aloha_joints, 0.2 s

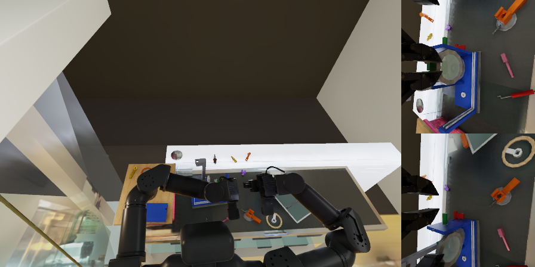R joints -73 -77 56 -120 34 -53 68, 441 -271 213, 52 8 -85, -13 99 2, 28. L joints -105 4 -101 -105 -21 21 -86, 431 -127 196, 50 4 -86, -12 99 -3, 18. Camera -85 24 1179, 68 -4 -73, -3 -100 2
[-1.831, 0.063, -1.761, -1.825, -0.361, 0.364, -1.500, 0.17, -1.267, -1.336, 0.983, -2.094, 0.600, -0.926, 1.181, 0.27]

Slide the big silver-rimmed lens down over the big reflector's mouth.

[-1.807, 0.065, -1.791, -1.791, -0.379, 0.348, -1.462, 0.00, -1.267, -1.336, 0.983, -2.094, 0.600, -0.926, 1.181, 0.28]
